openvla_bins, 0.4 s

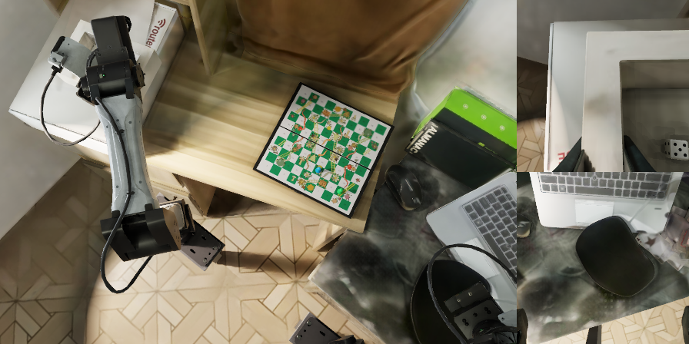R 393 250 775, 40 -4 91, 55 81 -21, 98. L -338 -181 912, -63 -11 77, 40 -90 19, 22. Camera 1170, 0 -25 -97

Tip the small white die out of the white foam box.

128 128 128 128 128 128 255 206 155 142 119 183 146 0
